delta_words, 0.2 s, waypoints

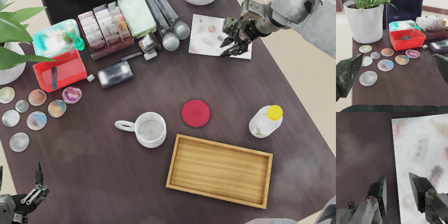R 174 990 511, -44 90 4, 9 0 100, 33. L -359 834 122, -12 28 95, 99 -2 13, 88. Camera 1024, 0 96 29, 100 0 0

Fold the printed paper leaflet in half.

R down 5 away 1 tipaway 0 close 1
